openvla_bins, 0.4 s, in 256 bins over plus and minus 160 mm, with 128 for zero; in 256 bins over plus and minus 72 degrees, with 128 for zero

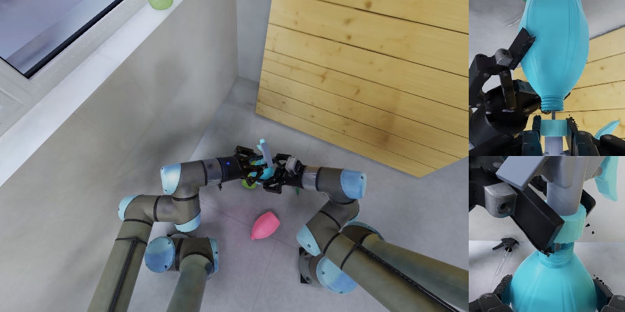R 102 53 718, -73 -9 67, 42 -83 36, 81. L 101 17 635, 89 -15 44, -34 -85 40, 28. Camera 965, -4 -42 -91

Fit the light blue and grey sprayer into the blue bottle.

128 128 128 128 128 128 122 128 133 139 128 134 141 0
